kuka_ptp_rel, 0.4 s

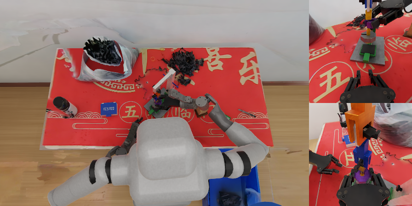R joints 12 43 -40 -105 26 14 36, 361 7 136, 23 89 -39, 97 -25 2, 40. L joints 29 50 42 -116 -20 -11 20, 280 97 45, 81 -49 -33, -52 -86 0, 22. Camera 0 44 1200, 32 -1 -95, -5 -100 0

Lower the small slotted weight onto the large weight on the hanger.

R: PTP_REL {A1 0.73, A2 -1.28, A3 -0.72, A4 0.35, A5 -0.49, A6 0.80, A7 -0.48}
R: GRIP(0.0)
L: GRIP(22.6)
